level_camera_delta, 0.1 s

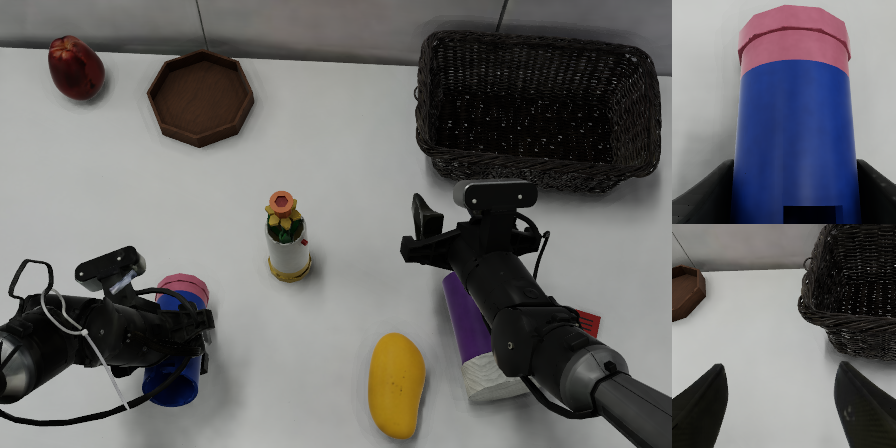R 118 784 377, -26 49 83, 96 21 18, 59. L -177 878 254, 26 94 23, 93 -30 21, 58. Camera 951, 0 91 41, 100 0 0

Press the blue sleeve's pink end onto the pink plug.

R533494498485498497497 L511483507511511500489
